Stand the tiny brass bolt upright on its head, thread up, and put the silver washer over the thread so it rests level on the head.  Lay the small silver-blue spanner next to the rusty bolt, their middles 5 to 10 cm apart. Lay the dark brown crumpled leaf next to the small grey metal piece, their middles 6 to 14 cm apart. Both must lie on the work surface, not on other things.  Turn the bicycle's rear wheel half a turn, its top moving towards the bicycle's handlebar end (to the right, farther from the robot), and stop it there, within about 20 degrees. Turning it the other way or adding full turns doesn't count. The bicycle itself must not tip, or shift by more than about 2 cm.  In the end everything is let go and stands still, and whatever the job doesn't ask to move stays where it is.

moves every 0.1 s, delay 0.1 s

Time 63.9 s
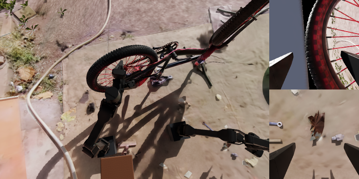C570 R704774239499600500574501433086 L485648342513494599490599507086

done
